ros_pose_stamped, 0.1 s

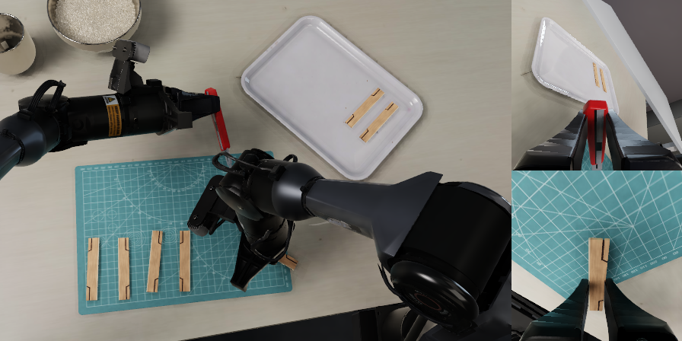R 150 -138 30, -16 -20 -97, 77 -63 1, 14. L 356 -70 105, 14 -95 -28, -57 -31 77, 16. Camera -2 -1 850, 31 -15 -94, -16 -98 10
right_pose: {position: {x: 0.1505, y: -0.1376, z: 0.0300}, orientation: {x: 0.896, y: 0.425, z: -0.116, w: 0.058}}
right_gripper: {position: 0.0137}
left_pose: {position: {x: 0.3557, y: -0.0696, z: 0.1054}, orientation: {x: 0.775, y: -0.200, z: 0.230, w: 0.554}}
left_gripper: {position: 0.0165}

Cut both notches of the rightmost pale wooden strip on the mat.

right_pose: {position: {x: 0.1494, y: -0.1334, z: 0.0362}, orientation: {x: 0.977, y: 0.170, z: -0.127, w: 0.020}}
right_gripper: {position: 0.0000}
left_pose: {position: {x: 0.3585, y: -0.0677, z: 0.1090}, orientation: {x: 0.775, y: -0.202, z: 0.236, w: 0.550}}
left_gripper: {position: 0.0000}
